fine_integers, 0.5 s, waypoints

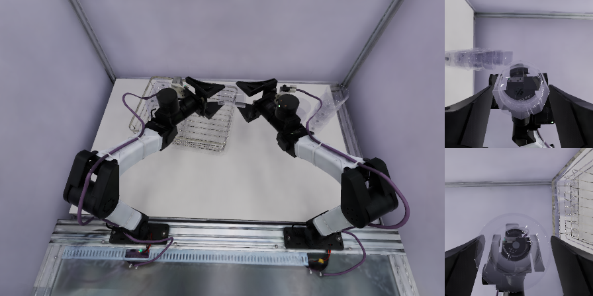R 406 -35 294, 82 57 -4, -4 -1 -100, 89. L 395 33 298, 72 -69 -3, 4 -1 100, 71. Camera -150 14 889, 50 1 -87, 3 -100 1
40582,-3459,29417,-14646,7833,-7245,8930,39515,3342,29792,15002,6592,6063,7080

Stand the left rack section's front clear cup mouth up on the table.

40708,-3036,30345,-14486,7614,-7361,8976,39887,3831,30251,14847,6614,6415,4984
